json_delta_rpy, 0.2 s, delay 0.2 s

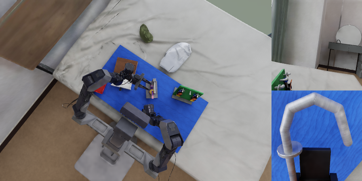R 191 -51 90, -18 40 -90, -91 -41 0, 37. L 392 9 305, 10 -99 -3, -98 -10 15, 36. Camera 208 -14 1204, 13 9 -99, 55 -83 -1

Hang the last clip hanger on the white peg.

{"right": {"position": {"x": 15.7, "y": -1.5, "z": 7.5}, "rotation": {"roll": 2.2, "pitch": -8.6, "yaw": 7.0}, "grip": 0.00}, "left": {"position": {"x": -10.8, "y": 13.7, "z": -38.4}, "rotation": {"roll": 7.9, "pitch": -0.7, "yaw": 10.6}, "grip": 0.53}}
